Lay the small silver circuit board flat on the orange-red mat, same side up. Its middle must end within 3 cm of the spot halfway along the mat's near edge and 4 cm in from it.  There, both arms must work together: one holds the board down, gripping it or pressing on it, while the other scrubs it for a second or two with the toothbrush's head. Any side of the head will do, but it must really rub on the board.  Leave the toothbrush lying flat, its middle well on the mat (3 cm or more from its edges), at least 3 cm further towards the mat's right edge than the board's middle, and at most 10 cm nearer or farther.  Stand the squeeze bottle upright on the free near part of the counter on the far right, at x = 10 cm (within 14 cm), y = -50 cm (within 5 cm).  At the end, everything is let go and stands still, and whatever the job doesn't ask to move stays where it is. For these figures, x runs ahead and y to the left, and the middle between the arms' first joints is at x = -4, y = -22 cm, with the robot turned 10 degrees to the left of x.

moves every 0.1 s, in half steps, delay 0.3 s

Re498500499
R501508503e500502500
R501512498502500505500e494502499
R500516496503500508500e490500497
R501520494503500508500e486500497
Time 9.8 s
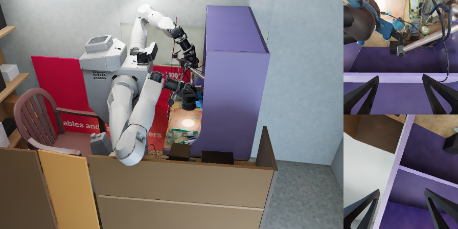C535 R531705593593536493495531595090e457727500 L538706700554584493510502599089e458662799

R500524491503502511500e480500494
R499528488503502513500e478498495
R498528486504502513500e471498494
R498534483504502513500e468496492
R498538483505504516500e463494492
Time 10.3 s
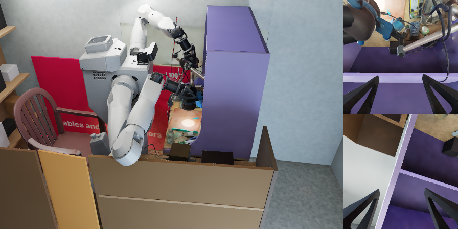C535 R530708591591541492495530595090e453726499 L538706700554584493510502599089e458662799

R497542480504504518500e463490492
R494536481504504518500e461488493
R492536476504504518500e456484493
R490544477505504521500e454482494
R488546476507506522500e449478494
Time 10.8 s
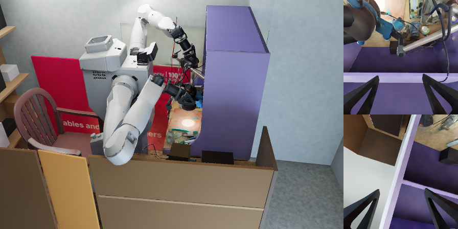C535 R529715586585553491494527596090e443723497 L538706700554584493510502599089e458662799

R486552475505506525500e451472495
R484542478506504523500e454470498
R485528477506506519500e452464498
R482526475506508519500e448456500
R477544475507508526500e444448503
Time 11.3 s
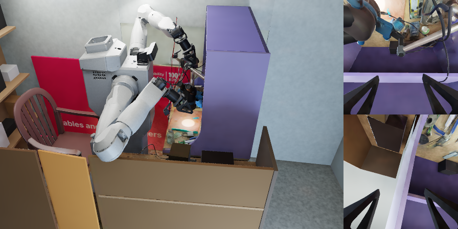C535 R525725581574566490493523597090e433717496 L538706700554584493510502599089e458662799

R471562478508506531500e441436505
R465566475510508537500e435422507
R463560472508510538500e435410512
R462556474508510538500e444406516
R461554480508510536500e454406519
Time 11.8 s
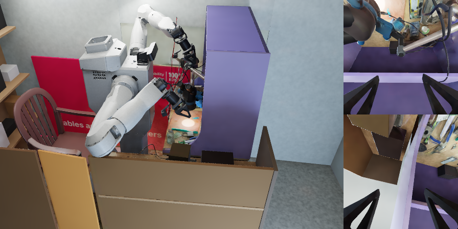C535 R522730577565575489494519598090e424708497 L538706700554584493510502599089e458662799

R464548482505510534500e462406521
R469538486505510530500e475412523
R472534492506508528500e485418524
R473532495505508525500e492422525
R479526498504508522500e498426526
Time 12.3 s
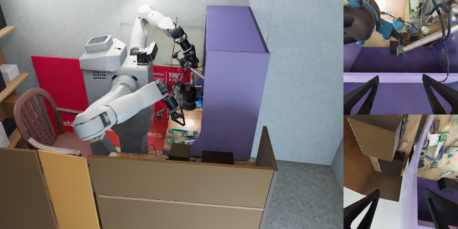C535 R514738573545589490497513599090e415689501 L538706700554584493510502599089e458662799

R478524502504506522500e506426528
R479524505504506522500e511426531
R480522508504506522500e517426533
R480522512504506522500e523428534
R482522513504506522500e528430537
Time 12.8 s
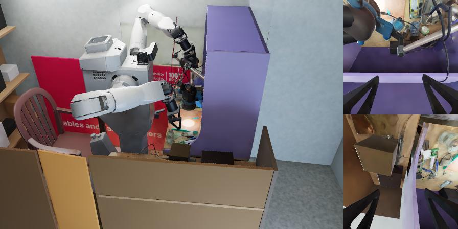C535 R509742574529595491499510600090e414672508 L538706700554584493510502599089e458662799

R485522517504506522500e533434537
R486520518503506520500e538436540
R486520522503506520500e541438542
R485520524503506520500e546442542
R489522526503504520500e550446542
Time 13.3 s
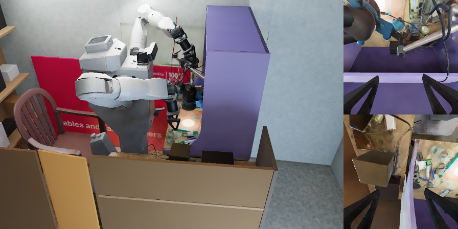C535 R505746578512599493501507600090e420655517 L538706700554584493510502599089e458662799

R489524526503504520500e552452543
R490522528504504518500e554456544
R490522528502504517500e554460544
R491522531502504517500e558464544
R491524531504504518500e559468542
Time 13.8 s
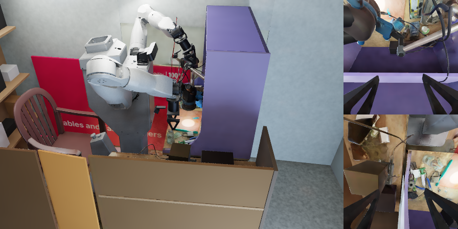C535 R502750585497600496503504600090e431642528 L538706700554584493510502599089e458662799

R491524531503504515500e558472541
R493522530502504514500e558476541
R491522534503502515500e556480540
R493522530503502515500e555484537
R492522529503502513500e551488536
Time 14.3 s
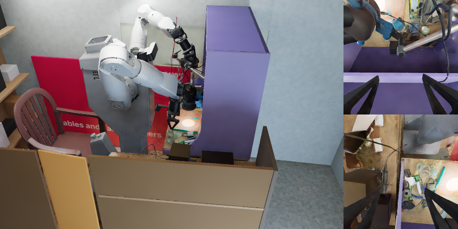C535 R499754593484599498504503600090e444634538 L538706700554584493510502599089e458662799

R492520529503504513500e548490534
R491520527503504511500e545494530
R493520526503502511500e543496527
R493518523503502508500e539498525
R495516522503502508500e535498523
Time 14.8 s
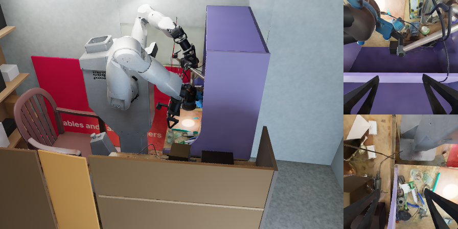C535 R497759601473596500505502600090e456630548 L538706700554584493510502599089e458662799

R495514518501502507500e529500517
R495512518502502505500e527502514
R495510513502504505500e520502510
R497508510e514502507
R501506507e510502503
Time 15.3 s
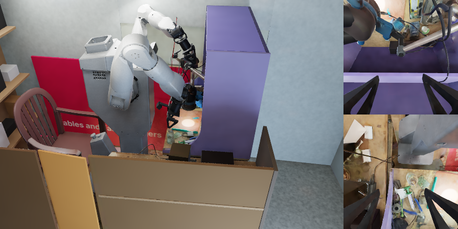C535 R496761605468595500504501600090e462629553 L538706700554584493510502599089e458662799

R503504504e505502498
R501502503
hold
hold
hold
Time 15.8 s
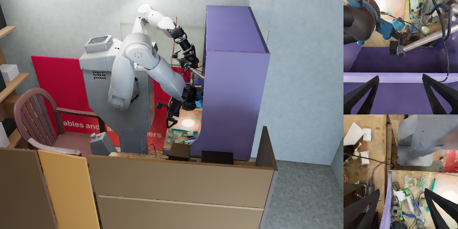C535 R495762606466594500505501600090e466629555 L538706700554584493510502599089e458662799

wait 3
R503516513502500505500
R503532524502500510500
R502554530502500519494
R499564529501498525494e615560512
R499548520501498521500e586556495
R498552517501500523500e585564492
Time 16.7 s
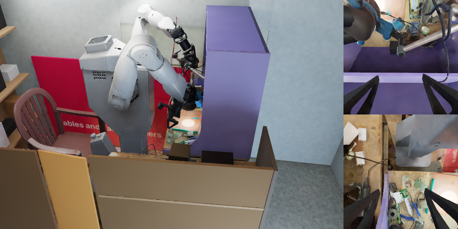C535 R496767610461592503506500600087e474633556 L538706700554584493510502599089e458662799

R498556512501500523500
R497542505501500516500
R495536502501498512493e543546486
R496532503501498507493e533546479
R498532504502500505500
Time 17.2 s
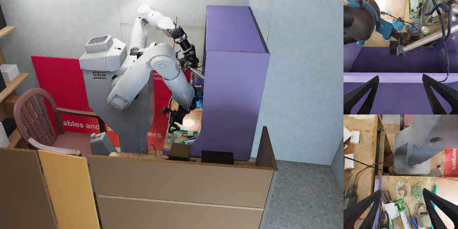C535 R497780614446584503506501600082e493645557 L538706700554584493510502599089e458662799

R496524500
R498518499499500502495
R501516498500500500495
R501518498e513522489
R498518499e513522489
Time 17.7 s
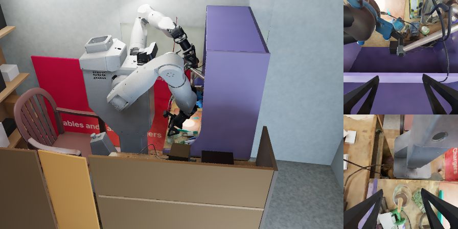C535 R496785615443582504507499600074e500653555 L538706700554584493510502599089e458662799

R498516499
R501514498
R501512498
R500508500
hold
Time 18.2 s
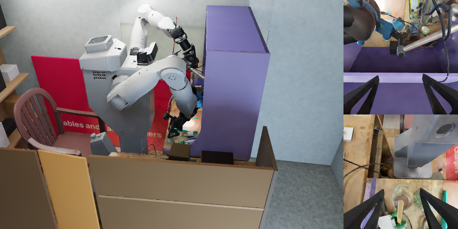C535 R496789614443582504507500600071e502656554 L538706700554584493510502599089e458662799

hold
hold
R501500498500498500495
R500500500500498500495
R500500500500500500490
R500500500500500500490
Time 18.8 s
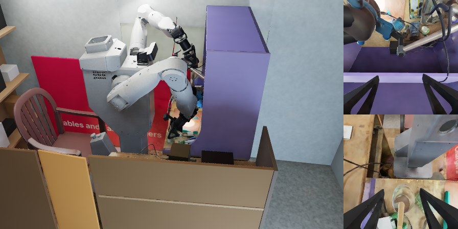C535 R496790614443582504506500600069e503657554 L538706700554584493510502599089e458662799

R500500500500500500490
R500500500500500500490
R500500500500500500490
R500500500500500500490
R500500500500500500490
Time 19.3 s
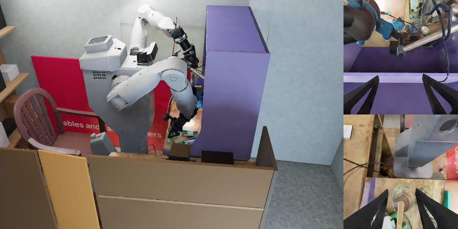C535 R496790614443582503506500600050e503657554 L538706700554584493510502599089e458662799

R501500498500500500490
R500500500500500500490
R500500500500500500495
R500500500500500500495
R496478498500500500495
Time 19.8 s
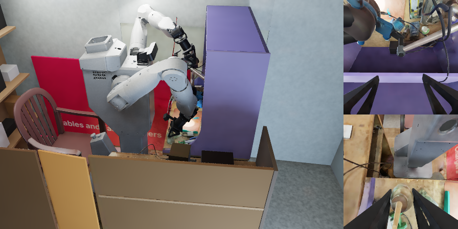C535 R496790614443582504506500600040e503656554 L538706700554584493510502599089e458662799

R493456496499500497505
R471442487
R448442478
R432460471
R432474471e439496439
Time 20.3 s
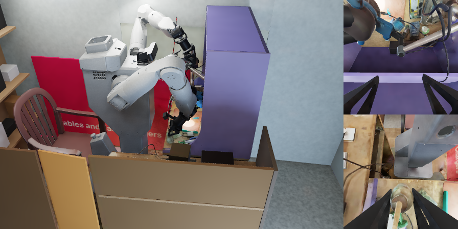C535 R494784614444583503506500600040e498653552 L538706700554584493510502599089e458662799

R441484479e450506440
R439490478
R435494473
R432492474
R433494472502500501500
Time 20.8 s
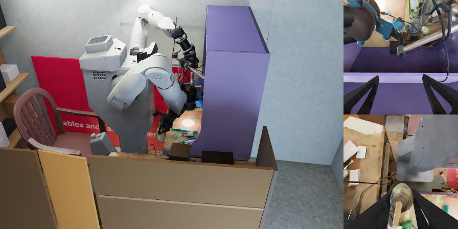C535 R476778606443582503506500600040e482649540 L538706700554584493510502599089e458662799

R435496469e437516443
R438498468e435520444
R442502468
R442506463
R448506462
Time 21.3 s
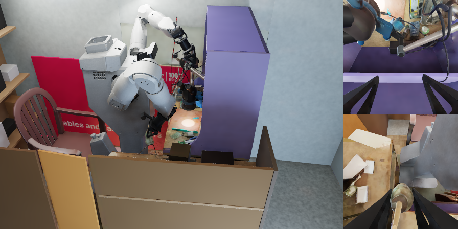C535 R461778598442582503506501600040e470651530 L538706700554584493510502599089e458662799

R453510460
R458514460
R465514464
R474514475
R482516482
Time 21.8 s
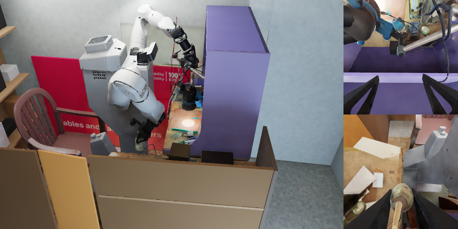C535 R447782585443582503507501600040e452655519 L538706700554584493510502599089e458662799

R485514485
R486512488
R494506495
R498506499
R498510499
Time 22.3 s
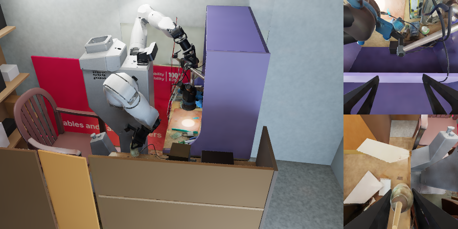C535 R443786580443582503506501600040e445658515 L538706700554584493510502599089e458662799

R498514499e518510496
R496514498e520510497
R495514497
R496512498
R498506499
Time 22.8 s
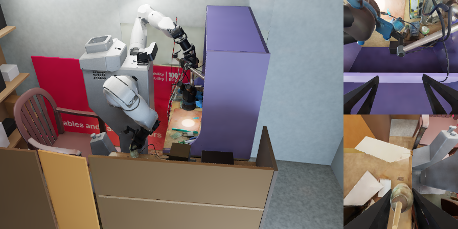C535 R442788580443582504506499600040e445660514 L538706700554584493510502599089e458662799

hold
hold
hold
R500500500499500502527
R498500499499500502527
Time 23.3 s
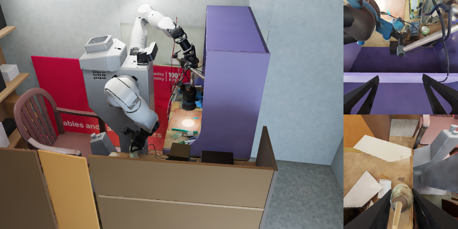C535 R442789580443582504506500600040e446661513 L538706700554584493510502599089e458662799

R498500499500500500517
hold
hold
hold
hold
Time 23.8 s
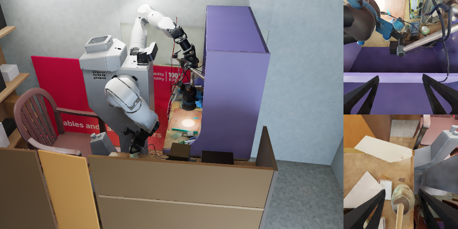C535 R442789579443582503506500600066e445659515 L538706700554584493510502599089e458662799

R502476501499500497500
R505454503501500494500
R517424507498496486500
R529408508497494480500e405378593
R552408525498490474500e417388595
R573410538496484469500e432400593
R581428544496482469500e466428570
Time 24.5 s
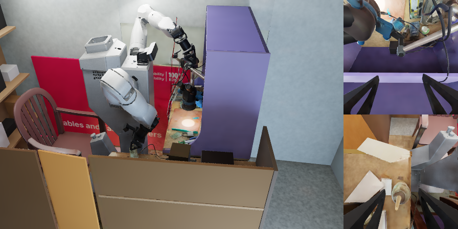C535 R444781581447585504505499600066e439650521 L538706700554584493510502599089e458662799

R575456541499482472500e499460545
R562480537499486479500
R534492522501492489500
R538492522501492489500
R550488530500488487500
